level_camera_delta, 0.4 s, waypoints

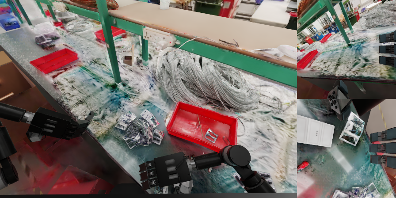R 61 713 158, 12 99 10, 88 -5 -48, 85, tips -111 -50 140, -138 -147 137, -113 -167 137, -88 -186 129. L -424 570 421, -31 35 89, 95 5 31, 114, tips -111 41 144, -161 174 130, -136 197 129, -109 215 122. Base. Camera 768, -1 72 70, 100 1 0

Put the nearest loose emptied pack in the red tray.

R498525496500492501499t500500500i500500500m500500500r500500500 L500500500t500500500i500500500 B500500500
